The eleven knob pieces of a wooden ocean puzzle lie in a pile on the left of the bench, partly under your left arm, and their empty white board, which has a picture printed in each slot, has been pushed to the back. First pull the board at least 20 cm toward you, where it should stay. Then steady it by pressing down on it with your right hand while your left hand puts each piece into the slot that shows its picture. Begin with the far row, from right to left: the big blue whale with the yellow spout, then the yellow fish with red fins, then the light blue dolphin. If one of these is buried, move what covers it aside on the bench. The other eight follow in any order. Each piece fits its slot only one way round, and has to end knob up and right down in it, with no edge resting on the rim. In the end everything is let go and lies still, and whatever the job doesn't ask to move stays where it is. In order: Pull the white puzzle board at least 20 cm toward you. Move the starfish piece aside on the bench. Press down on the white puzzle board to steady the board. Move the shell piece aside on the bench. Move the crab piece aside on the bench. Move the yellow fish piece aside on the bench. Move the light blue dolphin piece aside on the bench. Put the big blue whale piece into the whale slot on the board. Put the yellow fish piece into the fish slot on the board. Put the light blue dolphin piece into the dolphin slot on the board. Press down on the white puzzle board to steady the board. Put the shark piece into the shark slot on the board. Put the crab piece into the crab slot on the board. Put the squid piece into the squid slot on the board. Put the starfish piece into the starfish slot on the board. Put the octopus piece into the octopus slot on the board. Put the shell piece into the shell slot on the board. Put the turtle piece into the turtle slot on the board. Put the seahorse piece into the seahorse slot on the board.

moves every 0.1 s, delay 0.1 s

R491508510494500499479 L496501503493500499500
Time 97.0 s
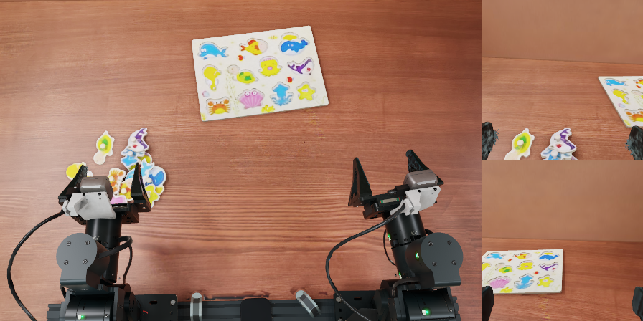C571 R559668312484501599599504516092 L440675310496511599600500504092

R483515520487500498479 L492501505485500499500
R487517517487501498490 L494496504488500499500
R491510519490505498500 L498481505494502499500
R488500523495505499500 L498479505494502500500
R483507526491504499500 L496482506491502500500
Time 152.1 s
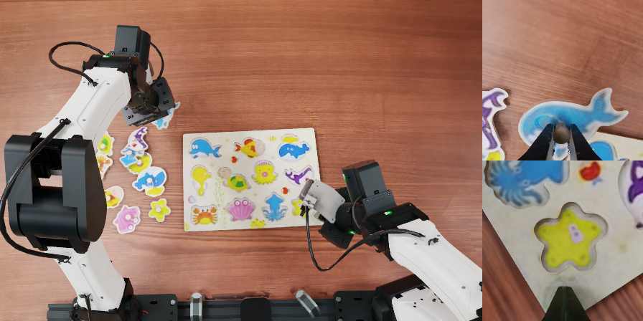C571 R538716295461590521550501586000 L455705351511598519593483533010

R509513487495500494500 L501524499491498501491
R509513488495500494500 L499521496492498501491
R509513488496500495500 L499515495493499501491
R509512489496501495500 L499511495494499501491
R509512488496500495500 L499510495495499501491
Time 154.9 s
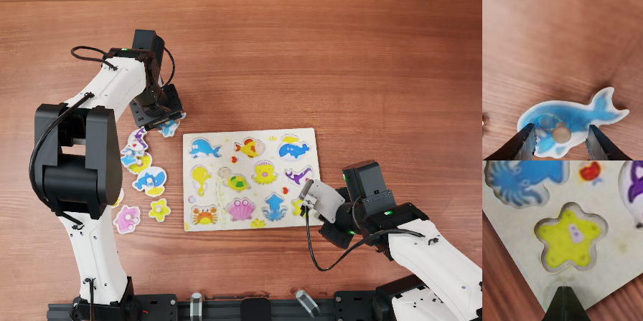C571 R538716295461590521550501586000 L456717350509600503593490536035

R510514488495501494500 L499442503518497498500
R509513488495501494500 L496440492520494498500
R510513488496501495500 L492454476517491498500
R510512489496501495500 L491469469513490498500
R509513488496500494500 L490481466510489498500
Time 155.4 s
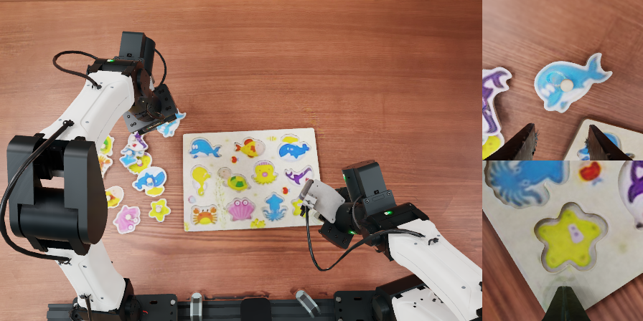C571 R538716295461590521550501586000 L455705344509598516591485539035

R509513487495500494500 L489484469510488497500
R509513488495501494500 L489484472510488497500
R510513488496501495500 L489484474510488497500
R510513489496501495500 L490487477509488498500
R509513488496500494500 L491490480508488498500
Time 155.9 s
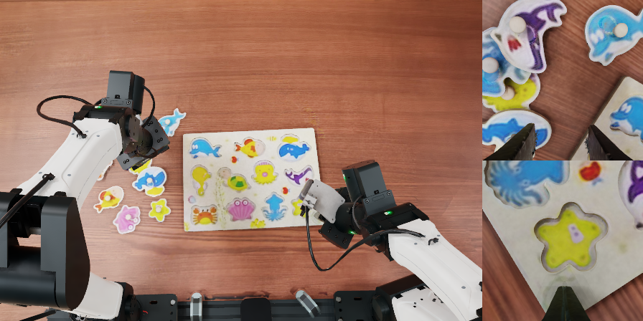C571 R538716295461590521550501586000 L452705328508598521584482551035

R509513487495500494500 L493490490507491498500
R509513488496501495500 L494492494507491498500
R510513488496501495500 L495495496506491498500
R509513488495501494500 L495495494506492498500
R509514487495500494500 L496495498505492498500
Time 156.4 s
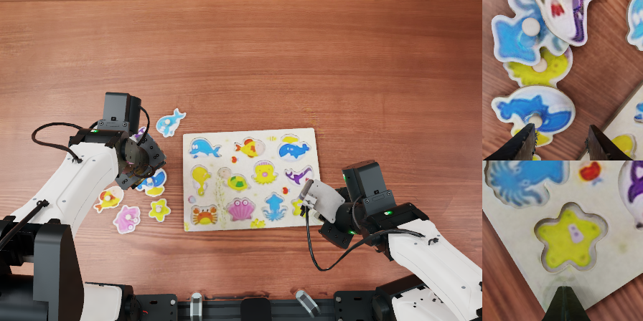C571 R538716295461590521550501586000 L450708320506598521578482560035

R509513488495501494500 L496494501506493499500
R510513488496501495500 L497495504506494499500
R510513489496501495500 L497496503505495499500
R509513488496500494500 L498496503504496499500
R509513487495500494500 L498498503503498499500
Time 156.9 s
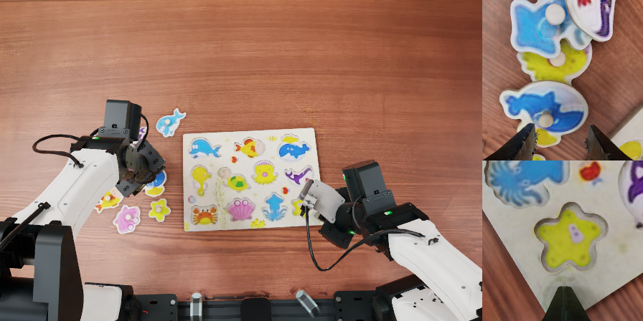C571 R538716295461590521550501586000 L449710318505598520573483566035

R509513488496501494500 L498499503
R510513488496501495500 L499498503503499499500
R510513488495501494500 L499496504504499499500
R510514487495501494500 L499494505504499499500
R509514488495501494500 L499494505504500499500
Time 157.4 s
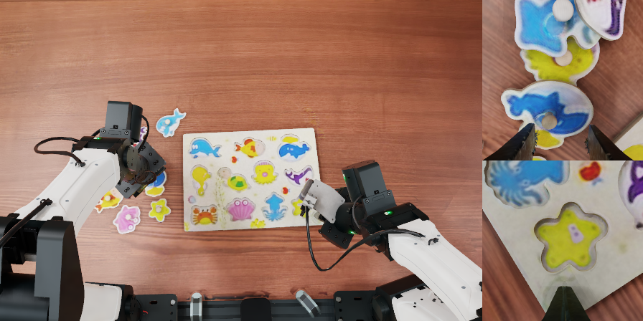C571 R538716295461590521550501586000 L449712317505598518572484567035

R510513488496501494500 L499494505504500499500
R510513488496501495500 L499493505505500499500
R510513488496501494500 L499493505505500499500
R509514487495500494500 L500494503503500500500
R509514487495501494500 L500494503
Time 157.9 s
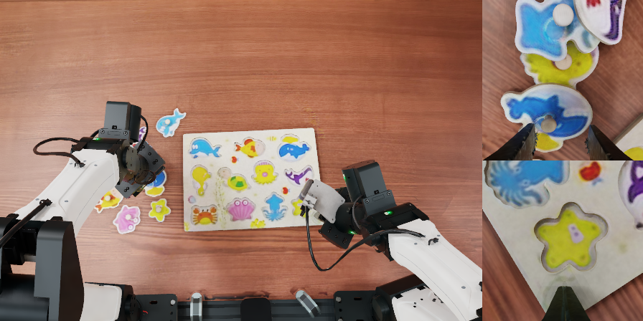C571 R538716295461590521550501586000 L449711318505598520572483568035

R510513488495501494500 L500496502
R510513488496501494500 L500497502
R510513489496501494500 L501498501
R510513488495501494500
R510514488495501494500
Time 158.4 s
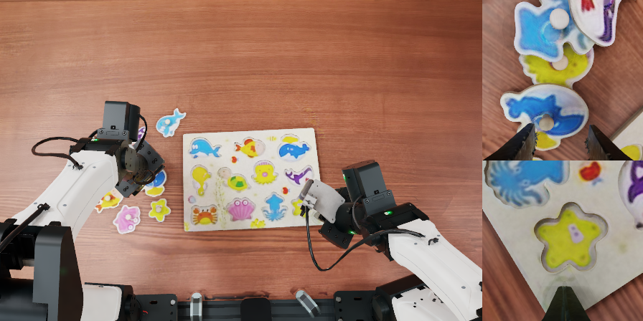C571 R538716295461590521550501586000 L449710318505598521572482567035

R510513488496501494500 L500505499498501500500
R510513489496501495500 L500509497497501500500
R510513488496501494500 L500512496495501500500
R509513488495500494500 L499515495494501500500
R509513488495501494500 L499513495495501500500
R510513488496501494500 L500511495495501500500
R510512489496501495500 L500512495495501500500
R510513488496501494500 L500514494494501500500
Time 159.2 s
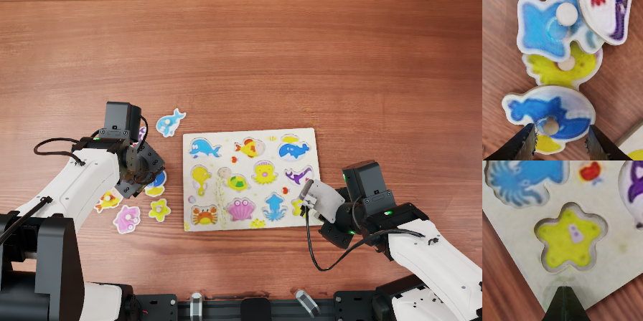C571 R538716295461590521550501586000 L448713317505598518572484568035

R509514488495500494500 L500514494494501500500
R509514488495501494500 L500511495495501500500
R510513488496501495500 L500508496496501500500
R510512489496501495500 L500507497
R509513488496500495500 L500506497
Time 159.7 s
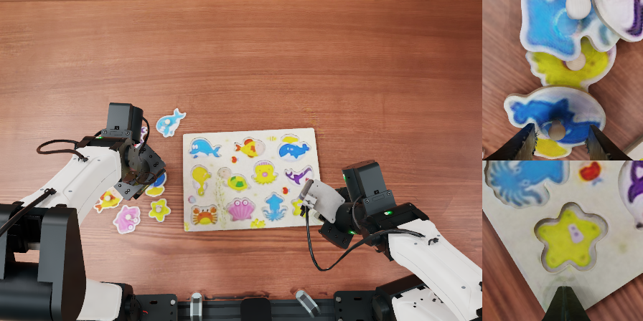C571 R538716295461590521550501586000 L448715316504599515572487568035

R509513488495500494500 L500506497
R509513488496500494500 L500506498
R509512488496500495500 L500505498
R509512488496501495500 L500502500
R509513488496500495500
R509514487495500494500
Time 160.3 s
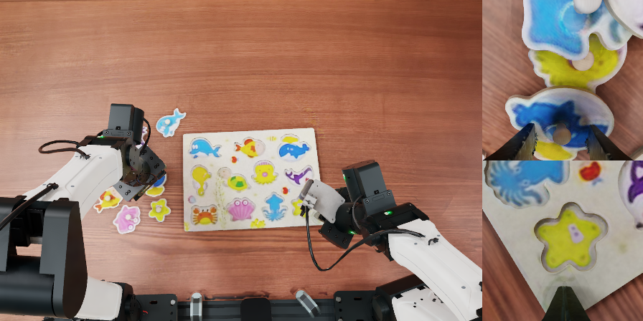C571 R538716295461590521550501586000 L448717316504599512572489568035

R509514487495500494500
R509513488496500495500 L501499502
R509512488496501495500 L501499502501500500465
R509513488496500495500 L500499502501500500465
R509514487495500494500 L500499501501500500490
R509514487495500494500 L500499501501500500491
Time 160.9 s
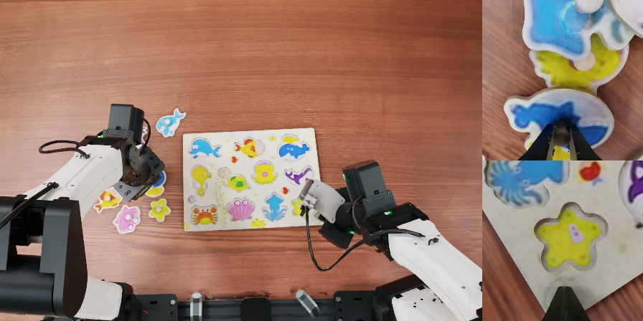C571 R538716295461590521550501586000 L448717315504599512572489568010

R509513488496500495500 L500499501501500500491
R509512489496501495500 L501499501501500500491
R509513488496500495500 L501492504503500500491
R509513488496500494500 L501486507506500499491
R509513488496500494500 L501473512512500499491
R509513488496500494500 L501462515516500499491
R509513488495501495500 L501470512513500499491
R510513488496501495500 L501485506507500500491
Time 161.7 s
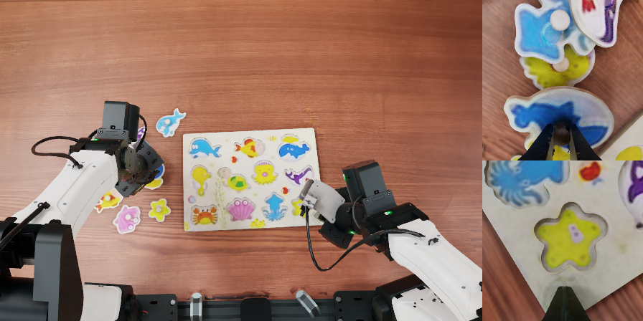C571 R538716295461590521550501586000 L448709319505597523572481566010

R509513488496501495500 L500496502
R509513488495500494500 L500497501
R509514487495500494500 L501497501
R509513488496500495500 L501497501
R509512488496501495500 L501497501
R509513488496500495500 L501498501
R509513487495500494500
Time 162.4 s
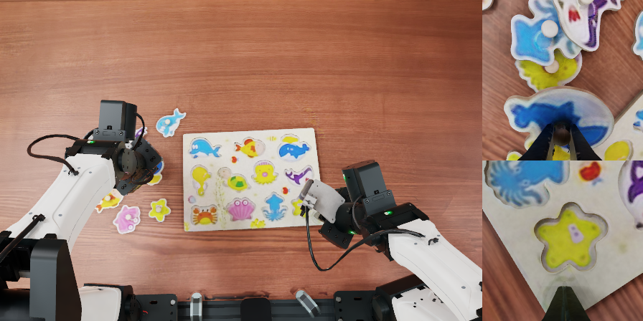C571 R538716295461590521550501586000 L448707320505596526572478566010

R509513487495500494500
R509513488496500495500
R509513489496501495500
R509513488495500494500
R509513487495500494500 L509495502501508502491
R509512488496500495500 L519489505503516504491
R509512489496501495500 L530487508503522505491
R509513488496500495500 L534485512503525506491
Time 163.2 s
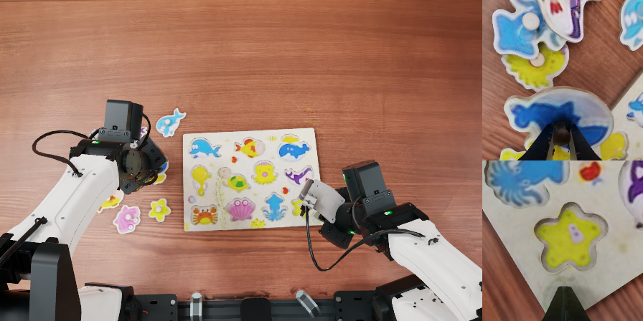C571 R538716295461590521550501586000 L453706320507596527578478559010

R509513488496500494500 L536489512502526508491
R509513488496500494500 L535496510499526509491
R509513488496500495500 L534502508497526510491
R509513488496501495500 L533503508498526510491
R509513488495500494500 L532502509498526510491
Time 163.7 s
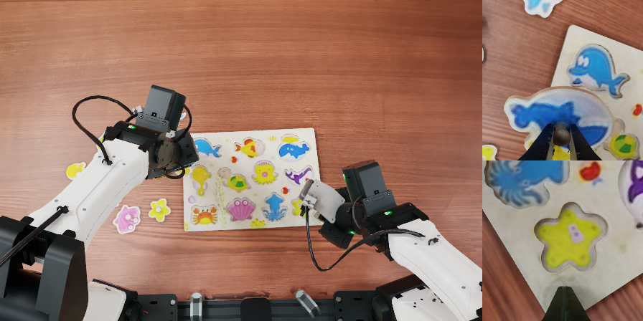C571 R538716295461590521550501586000 L469702324510596526594482528010

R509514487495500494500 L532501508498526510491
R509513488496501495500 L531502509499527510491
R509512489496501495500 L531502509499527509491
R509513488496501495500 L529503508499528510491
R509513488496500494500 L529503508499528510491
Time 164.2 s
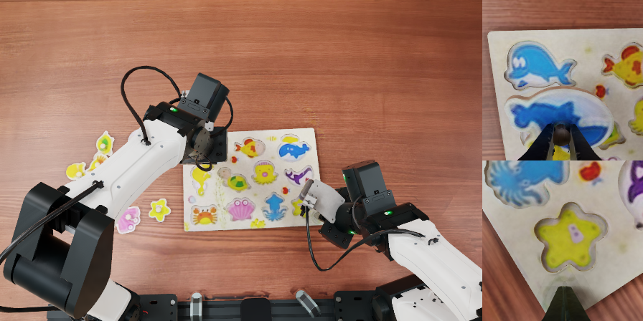C571 R538716295461590521550501586000 L483701326510597521599491495010

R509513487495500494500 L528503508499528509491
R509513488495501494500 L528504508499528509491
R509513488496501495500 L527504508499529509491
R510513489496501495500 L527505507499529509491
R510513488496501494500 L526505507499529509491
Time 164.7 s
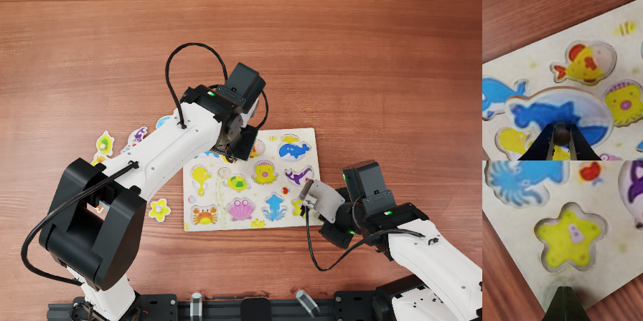C571 R538716295461590521550501586000 L496700329509598517592499461010

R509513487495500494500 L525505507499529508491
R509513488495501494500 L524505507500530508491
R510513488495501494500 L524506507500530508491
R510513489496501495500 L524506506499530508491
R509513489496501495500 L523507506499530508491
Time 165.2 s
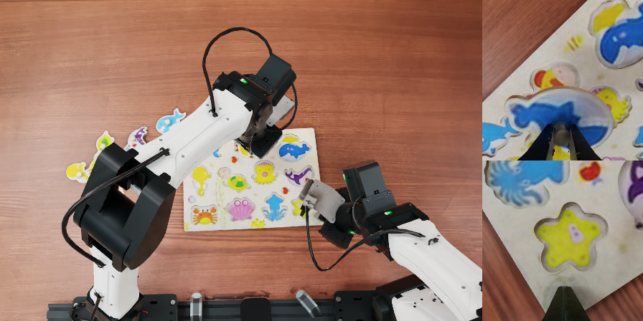C571 R538716295461590521550501586000 L506700331507599513572504431010

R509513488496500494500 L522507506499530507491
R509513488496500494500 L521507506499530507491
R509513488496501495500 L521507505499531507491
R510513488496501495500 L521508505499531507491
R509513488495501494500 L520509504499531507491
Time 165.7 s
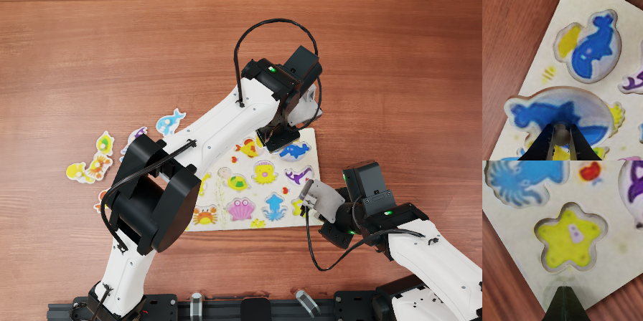C571 R538716295461590521550501586000 L515699334506599510543507410010

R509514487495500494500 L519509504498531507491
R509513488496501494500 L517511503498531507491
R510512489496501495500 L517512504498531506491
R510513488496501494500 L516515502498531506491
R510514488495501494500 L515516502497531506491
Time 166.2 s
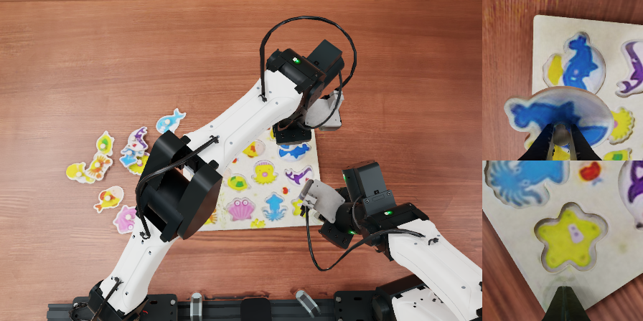C571 R538716295461590521550501586000 L523699336504600507508507401010

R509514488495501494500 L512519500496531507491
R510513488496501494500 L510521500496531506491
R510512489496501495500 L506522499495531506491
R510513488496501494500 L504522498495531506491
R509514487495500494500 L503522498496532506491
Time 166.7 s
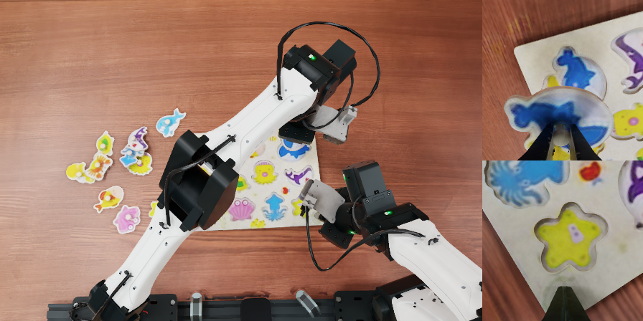C571 R538716295461590521550501586000 L527703336500600503472503404010

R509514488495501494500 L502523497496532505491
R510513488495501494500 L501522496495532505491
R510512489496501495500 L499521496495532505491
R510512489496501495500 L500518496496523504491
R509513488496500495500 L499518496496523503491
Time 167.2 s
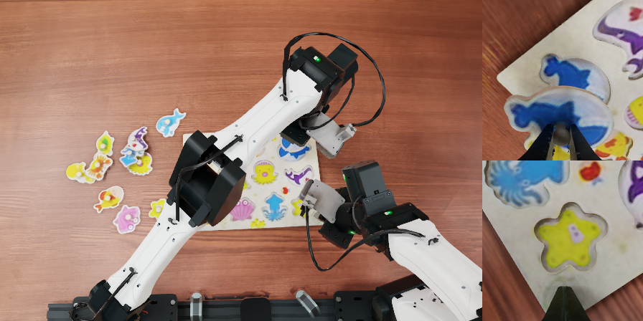C571 R538716295461590521550501586000 L527707336497600500440498420010

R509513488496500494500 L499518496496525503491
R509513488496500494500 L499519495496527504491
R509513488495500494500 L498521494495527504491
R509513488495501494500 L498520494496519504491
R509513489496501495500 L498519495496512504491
